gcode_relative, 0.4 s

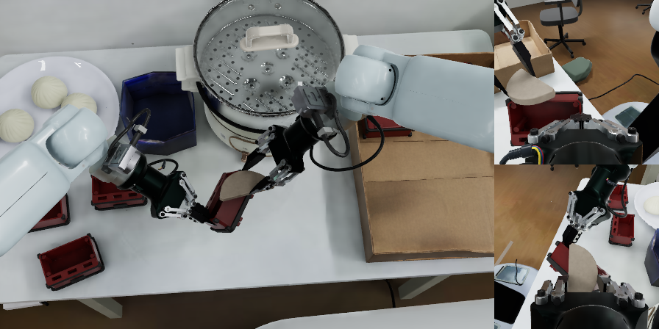R 443 -14 191, -19 61 -77, 97 24 -6, 45. L 382 57 145, -36 -70 -62, -87 49 -4, 3. Camera 91 18 1094, 39 -3 -92, -8 -100 0

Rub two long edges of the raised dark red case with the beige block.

T1 G91 G1 X-38.0 Y21.4 Z-0.9 A-0.1 B-0.1 C-0.3 S0.0
T2 G91 G1 X-0.2 Y0.3 Z-0.2 A0.1 B0.0 C-0.1 S0.0
